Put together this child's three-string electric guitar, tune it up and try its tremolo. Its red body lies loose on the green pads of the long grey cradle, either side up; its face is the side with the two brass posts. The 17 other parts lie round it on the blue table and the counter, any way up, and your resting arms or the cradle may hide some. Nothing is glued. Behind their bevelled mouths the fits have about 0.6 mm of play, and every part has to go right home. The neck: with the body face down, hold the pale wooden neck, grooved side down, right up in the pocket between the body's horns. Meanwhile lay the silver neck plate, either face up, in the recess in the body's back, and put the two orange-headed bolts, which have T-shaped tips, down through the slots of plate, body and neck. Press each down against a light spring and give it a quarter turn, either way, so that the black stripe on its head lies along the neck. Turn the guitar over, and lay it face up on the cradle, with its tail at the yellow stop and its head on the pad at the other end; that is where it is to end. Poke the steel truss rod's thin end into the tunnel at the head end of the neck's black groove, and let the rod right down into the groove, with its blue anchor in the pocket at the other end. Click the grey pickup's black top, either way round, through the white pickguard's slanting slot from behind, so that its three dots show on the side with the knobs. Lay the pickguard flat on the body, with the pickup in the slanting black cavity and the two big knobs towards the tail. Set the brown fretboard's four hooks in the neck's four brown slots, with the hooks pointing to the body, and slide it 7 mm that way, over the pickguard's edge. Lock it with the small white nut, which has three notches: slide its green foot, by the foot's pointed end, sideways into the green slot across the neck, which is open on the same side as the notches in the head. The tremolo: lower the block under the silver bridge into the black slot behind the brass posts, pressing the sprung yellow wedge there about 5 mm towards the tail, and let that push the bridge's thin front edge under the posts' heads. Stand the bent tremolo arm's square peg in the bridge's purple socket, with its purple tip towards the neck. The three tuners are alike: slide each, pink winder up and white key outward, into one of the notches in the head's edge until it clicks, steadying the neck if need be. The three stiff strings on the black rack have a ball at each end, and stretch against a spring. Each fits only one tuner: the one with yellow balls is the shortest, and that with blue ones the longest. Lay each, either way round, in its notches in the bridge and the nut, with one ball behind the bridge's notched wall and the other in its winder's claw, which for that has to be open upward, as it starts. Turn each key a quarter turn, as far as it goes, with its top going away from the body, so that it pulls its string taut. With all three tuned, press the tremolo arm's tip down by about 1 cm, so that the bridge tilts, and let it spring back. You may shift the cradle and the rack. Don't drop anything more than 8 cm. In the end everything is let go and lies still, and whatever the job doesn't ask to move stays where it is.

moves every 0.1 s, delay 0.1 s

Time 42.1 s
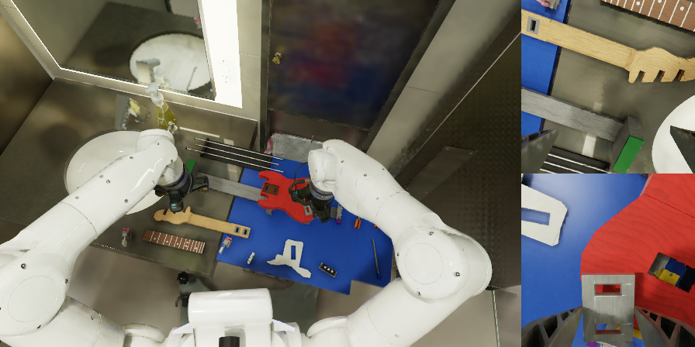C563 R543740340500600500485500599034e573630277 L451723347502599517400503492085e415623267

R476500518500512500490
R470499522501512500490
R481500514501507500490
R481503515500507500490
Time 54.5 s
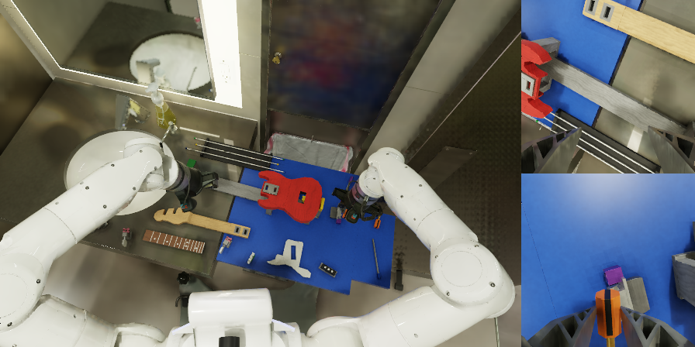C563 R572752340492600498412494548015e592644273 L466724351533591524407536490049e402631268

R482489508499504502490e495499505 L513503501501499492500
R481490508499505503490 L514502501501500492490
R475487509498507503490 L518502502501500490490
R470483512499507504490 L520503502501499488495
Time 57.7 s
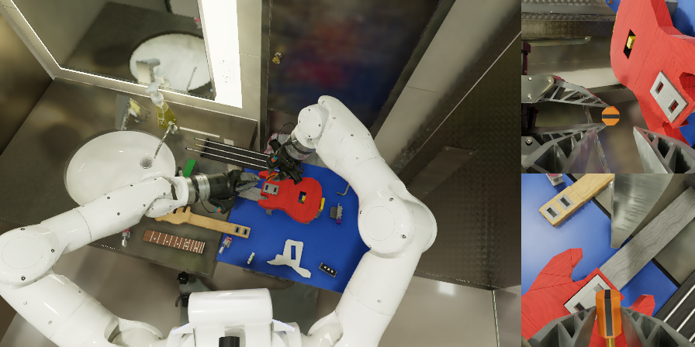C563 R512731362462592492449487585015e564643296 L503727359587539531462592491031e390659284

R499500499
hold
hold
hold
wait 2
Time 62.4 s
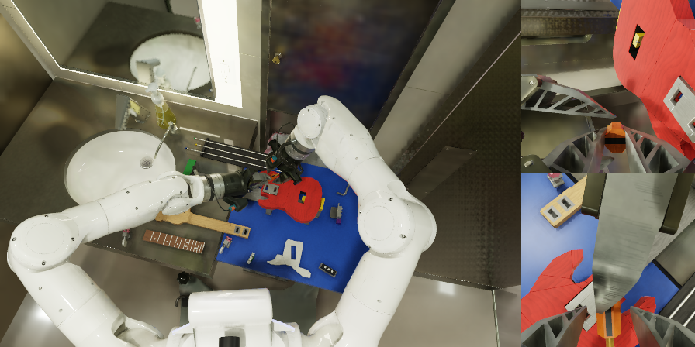C563 R512730362462592491449487585028e564643296 L512731362587538532462592492015e396661291

R510473504
R510473504
R506484503
R502494502
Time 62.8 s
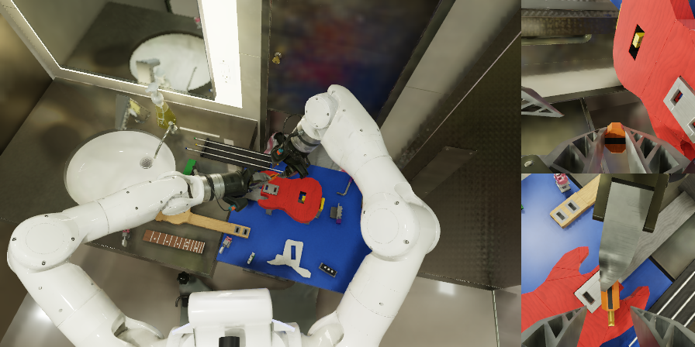C563 R516721363462592491449487585028e565642295 L512731362587538532462592492015e397661291

hold
hold
R514505495502498498500 L500501500495499503490
R527511490504496495500 L501502500490497505490
R531513488505495495500 L503498501490497505490
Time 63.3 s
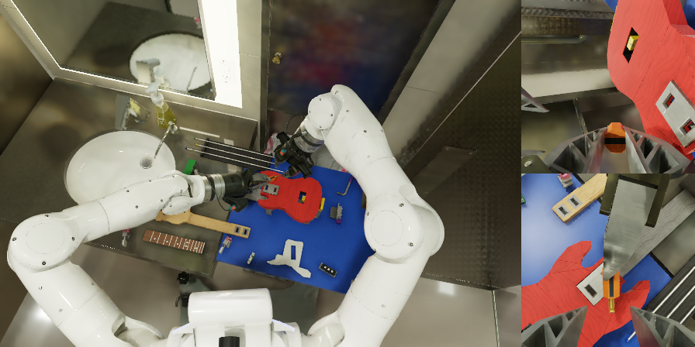C563 R520722362464593493447486584028e567641293 L512732361585543531460590486015e397660291

R528513487505494495500 L502498501490497505490
R530514487505495495500 L502498501489496505490
R529513488504495495500 L502498501490496505490
R530513487504495495500 L502498501491496505490
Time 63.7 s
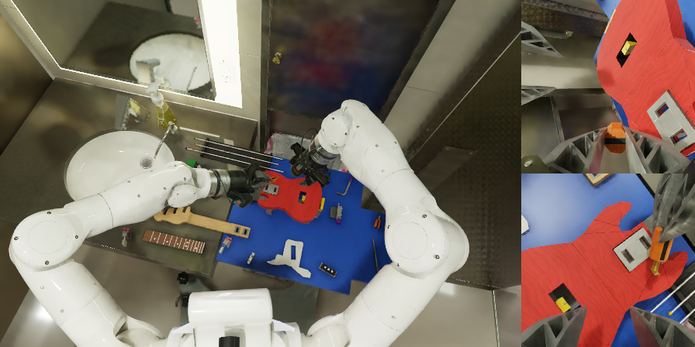C563 R533727358472596498440484578028e574638286 L513733361580554527454583468015e401655292

R530513488505494495500 L502498502490496505490
R529513487504495496500 L502498502490496505490
R528513487504495495505 L502498503491495506490
R530513488505494495505 L501498503491494506490
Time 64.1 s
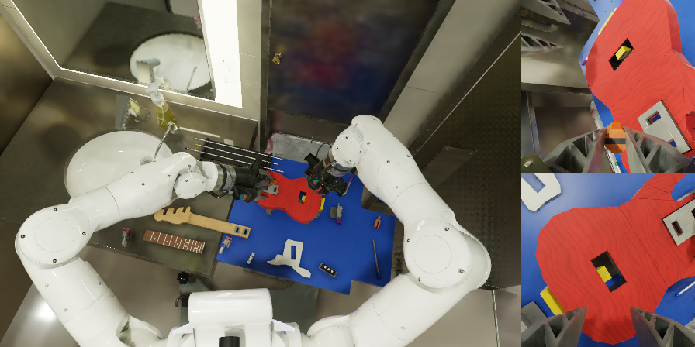C563 R545733353479598502433484573029e580637279 L513734360574564522451573453015e406652293

R528512488504494495500 L502497502491495505490e509498504
R528513487504495495500 L502498502491495506490e510499505
R529513487504494495500 L503499502491494506490
R528513487503495495500 L503499502492494505490
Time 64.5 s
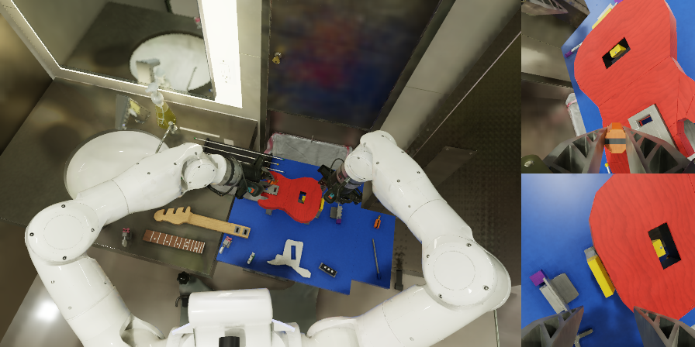C563 R558738349486599507426485566032e587638272 L514734360566573517449560439015e411650295

R528513489504495495500 L501499502492494506490
R529513488504494495500e520513480 L501499502491494507490
R528513487503495495500 L502497503492494506490
R527512488503495495500 L502498504492493506490
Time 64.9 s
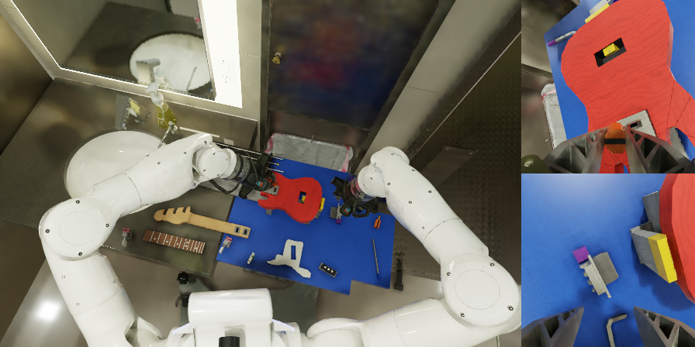C563 R571744344493599512420488559032e594642265 L514735359557581512449546427015e418648297

R529513488504494494500 L502499502492492507490
R528513489503494495500 L503499502493493506490
R526512488503494495500 L502499502493493506490
R529512489504495494500e516521477 L502499502492493507490
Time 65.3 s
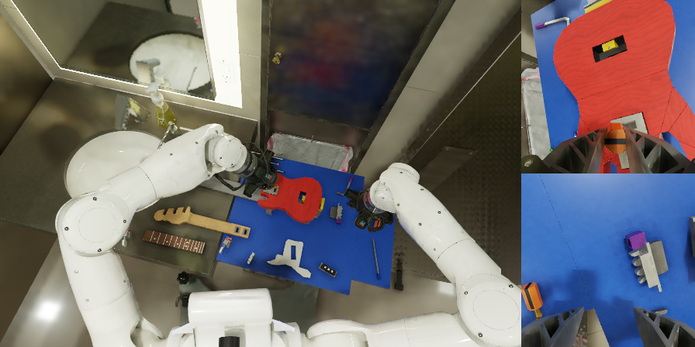C563 R584749340501599516415492551032e601648257 L515735359548587507454532417015e425647299

R525512489503495495500e514520478 L502499502493493506490
R514507493501497498500 L502498504497495503490
R511505495501498498500 L501499502497496503490
R514505496502497497500 L501500500496496504490
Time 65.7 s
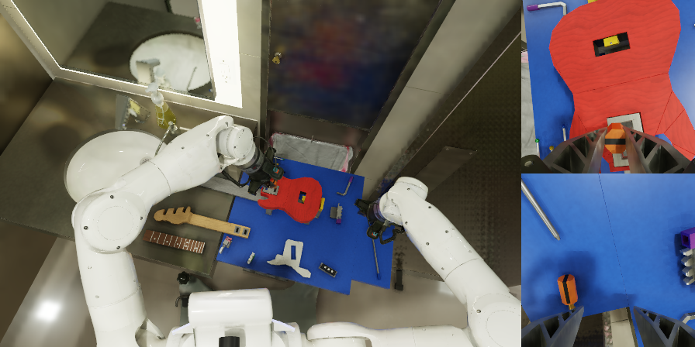C563 R593753336506598520412496546032e605654250 L515735359541591503459521412015e432647301

R513507494502497497500 L501500502497497503490
R511505496501498498500 L500500503498497503490
R508504496501498498500 L500500502498497503490
R507503498 L501499501498498502490
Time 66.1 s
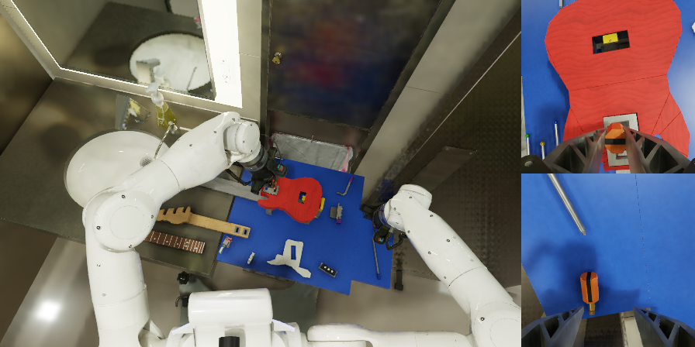C563 R598755334509597522410499543032e606655247 L516736359536593500461515409015e437648302

R505502498 L500500501498498501490
R505502498501499499500
R506502498 L500500501499498501490
R504501498501499499500
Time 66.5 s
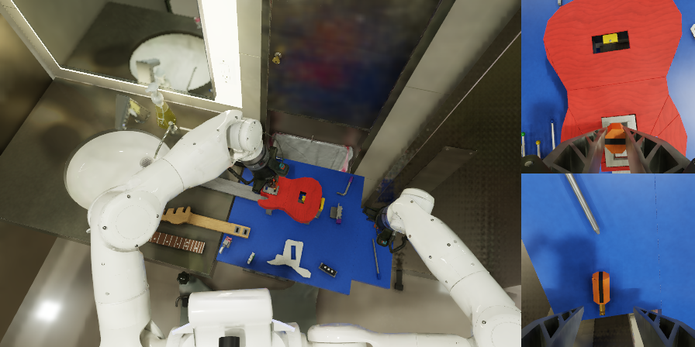C563 R600756333510597523409499542032e607655245 L516736359535594499463512408015e439649302

R503500500 L501500501495494506490
L501502500491490511490
L503500503495493506490
L500498506500497501490
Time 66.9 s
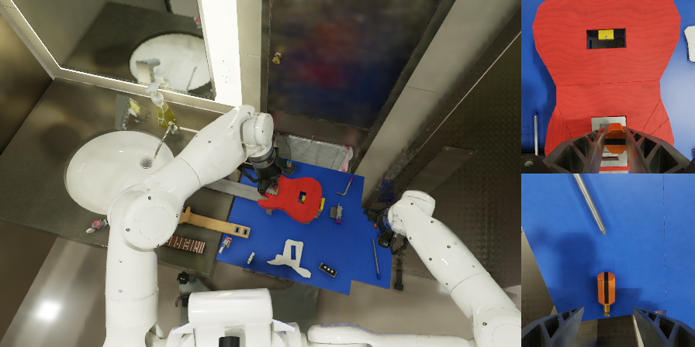C563 R601757333510597524409500541032e606655245 L516737358526596493470501405015e447651303

L499498503
hold
hold
L501502502
L501505502
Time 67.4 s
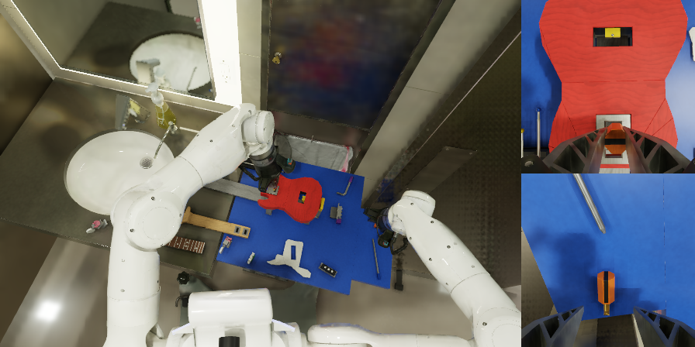C563 R601757333510597524409500541032e606655244 L516736359525596494472501404015e448651303

L501507501
L501506501
L501503500
hold
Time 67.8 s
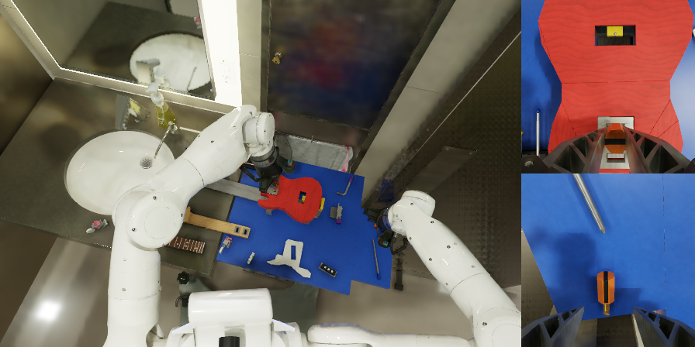C563 R601757333510597524409500541032e606655244 L517738359526596494472501404015e448652304

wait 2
L500503501
L500506500
L499507500
L499504499
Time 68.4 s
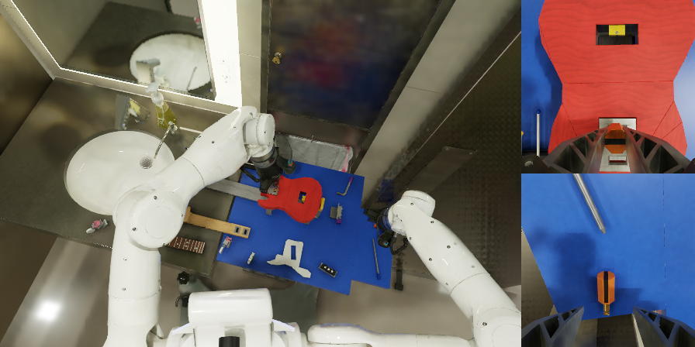C563 R601757333510597524409500541032e606655244 L517739360526596494472502404015e448653304

L499503500
L499503500
L499503499
L499503500
L499502500
L499502500
hold
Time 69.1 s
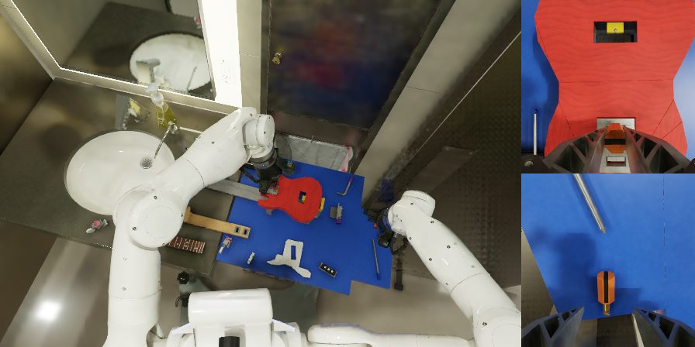C563 R601757333510597524409500541032e606655244 L517740359526596494472501404015e448653304

hold
L500502500
L500505500
L500507500
L500508500
L500504500
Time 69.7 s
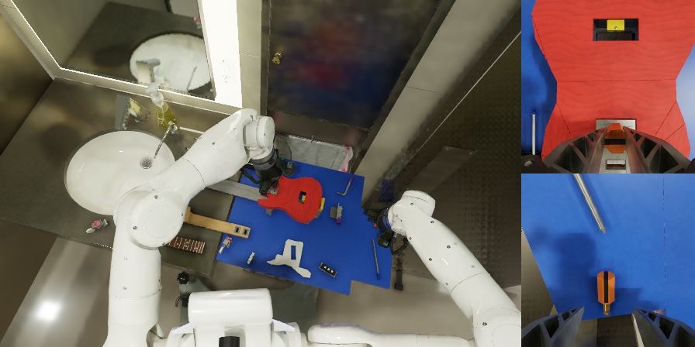C563 R601757333510597524409500541032e606655244 L517742360526596494472501404015e448654304

hold
hold
hold
L500500500499500500514
L500500500499500500511
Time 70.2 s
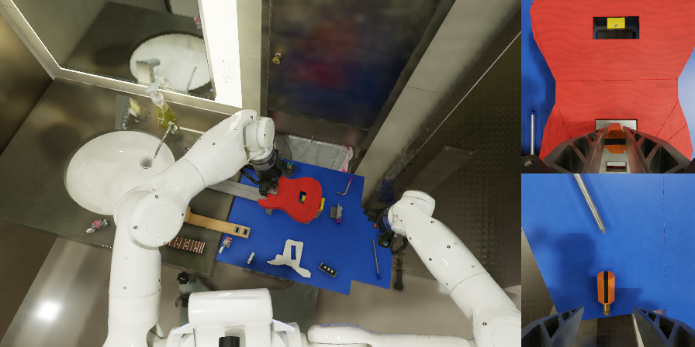C563 R601757333510597524409500541032e606655244 L517743360526596494472501404016e448654305

L500500500500500500508
hold
hold
hold
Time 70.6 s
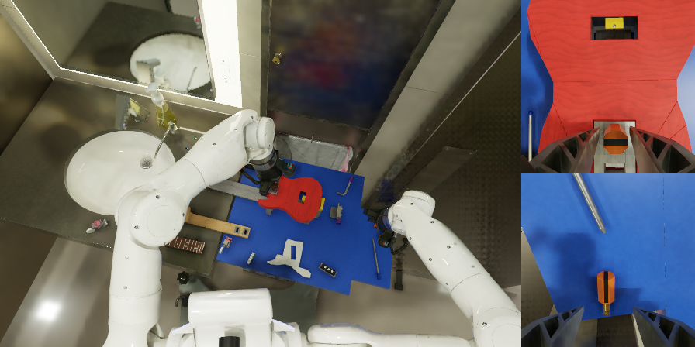C563 R601757333510597524409500541032e607655245 L517743359525596493472501404025e449654305

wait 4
R502509502
R504517504
R503518503499499500500
R502514503
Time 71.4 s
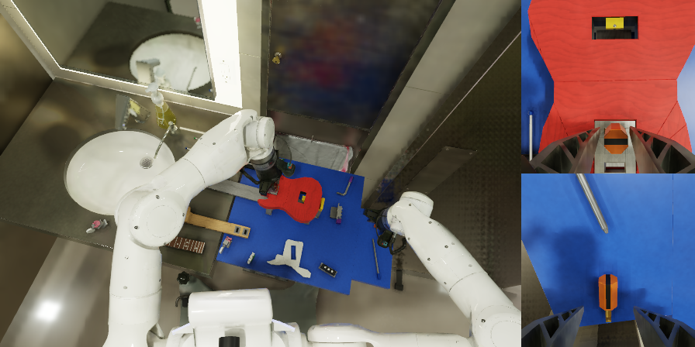C563 R602761334511596524409500541032e608658246 L517743359525596493472501404025e449654305

R502512503
R502510502
R502507501
R502506501
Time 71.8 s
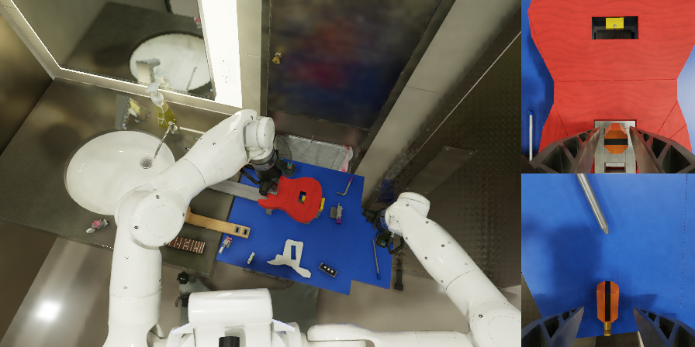C563 R603765335511597524408500540032e609662247 L517743359525596493472501404025e449654305

R502506501
R501507501
R501507501
R501506501
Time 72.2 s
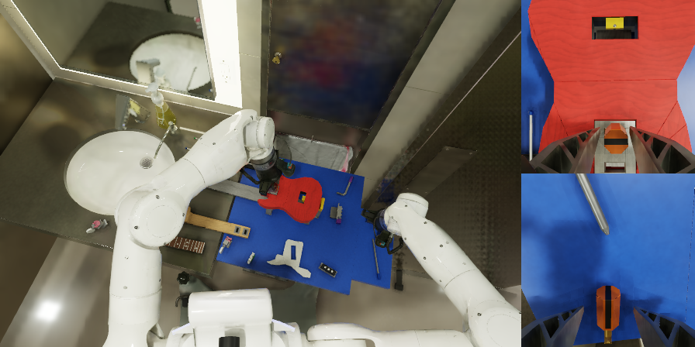C563 R603767336511597524408500540032e610664248 L517743359525596493472501404025e449654305

R502503501
hold
hold
hold
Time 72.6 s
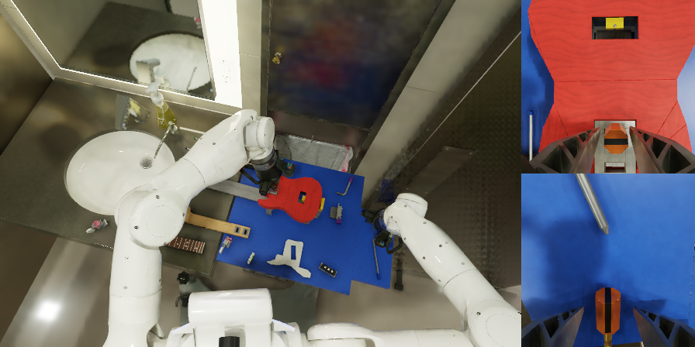C563 R603768336511597524408500540032e610665248 L517743359525596493472501404025e449654305

hold
R500500499500500500467
R500500499500500500467
R500500500500500500482
R500500501500500500486
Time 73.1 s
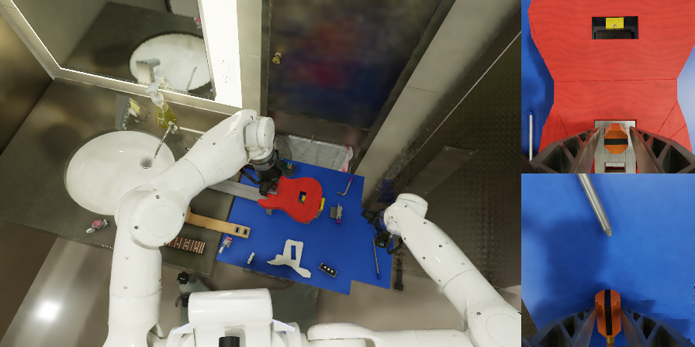C563 R604768336511597523408500540015e610665248 L517743359525596493472501404025e449654305

R500500500500500500486
R500500499500500500486
hold
hold
